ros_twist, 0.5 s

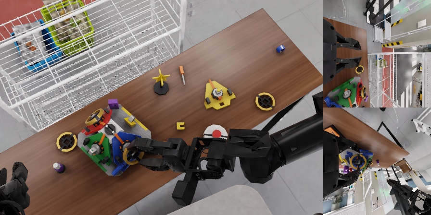R 371 11 171, 55 67 -51, 55 16 82, 64. L 486 302 238, 71 -4 -70, -4 -100 1, 26. Camera 152 51 1089, 31 -18 -93, -51 -86 0

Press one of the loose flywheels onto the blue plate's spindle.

right_twist: {linear: {x: 0.009, y: 0.000, z: -0.005}, angular: {x: 0.00, y: 0.00, z: 0.05}}
right_gripper: {position: 0.048}
left_twist: {linear: {x: 0.000, y: 0.000, z: 0.000}, angular: {x: 0.00, y: 0.00, z: 0.00}}
left_gripper: {position: 0.026}
